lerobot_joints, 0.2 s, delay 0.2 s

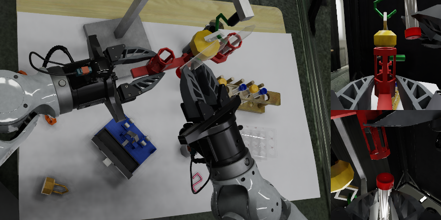R joints -124 -54 68 -130 -153 25 6, 346 -77 392, 86 43 27, -49 84 24, 15. L joints 73 -47 -43 -99 -41 -10 -35, 380 -47 300, 26 -96 0, -96 -26 0, 29. Camera 149 203 924, 22 -38 -90, -10 -93 37
{"right_j1.pos": -123.7, "right_j2.pos": -53.9, "right_j3.pos": 68.5, "right_j4.pos": -129.6, "right_j5.pos": -153.3, "right_j6.pos": 25.0, "right_j7.pos": 5.6, "right_grip.pos": 19, "left_j1.pos": 73.0, "left_j2.pos": -47.0, "left_j3.pos": -42.7, "left_j4.pos": -98.8, "left_j5.pos": -40.6, "left_j6.pos": -10.4, "left_j7.pos": -34.5, "left_grip.pos": 37}

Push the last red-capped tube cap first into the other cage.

{"right_j1.pos": -119.8, "right_j2.pos": -55.4, "right_j3.pos": 67.8, "right_j4.pos": -127.7, "right_j5.pos": -158.1, "right_j6.pos": 23.0, "right_j7.pos": 6.1, "right_grip.pos": 0, "left_j1.pos": 73.0, "left_j2.pos": -47.0, "left_j3.pos": -42.7, "left_j4.pos": -98.8, "left_j5.pos": -40.6, "left_j6.pos": -10.4, "left_j7.pos": -34.5, "left_grip.pos": 1}
